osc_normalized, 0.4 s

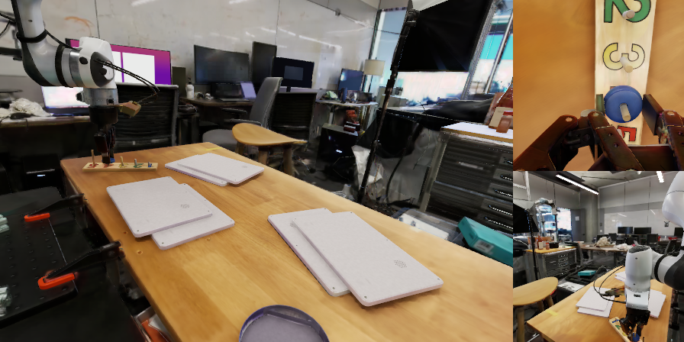R 354 369 38, 0 -1 -100, -50 -87 1, 38. Camera 107 -541 333, 67 66 -34, 72 -69 8

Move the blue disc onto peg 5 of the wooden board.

[-0.002, 0.001, 0.069, 0.000, 0.000, 0.000, 1.00]
